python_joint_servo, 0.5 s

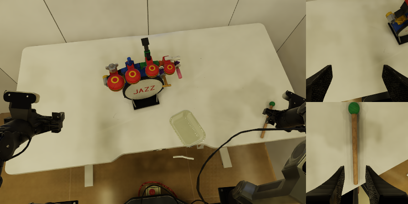R joints -41 95 -51 12 42 -20, 254 -487 62, 22 0 -98, -51 -85 -12, 34. L joints -8 54 -55 0 55 0, 260 277 263, 61 -8 -79, -14 -99 -1, 80. Camera -7 -15 868, 43 -3 -90, -7 -100 -1
right.servo_j([-0.717, 1.656, -0.899, 0.211, 0.742, -0.354])
right.gripper.move(0.034)
left.servo_j([-0.132, 0.950, -0.961, -0.008, 0.964, 0.008])
left.gripper.move(0.080)

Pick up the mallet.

right.servo_j([-0.699, 1.751, -0.869, 0.243, 0.589, -0.391])
right.gripper.move(0.020)
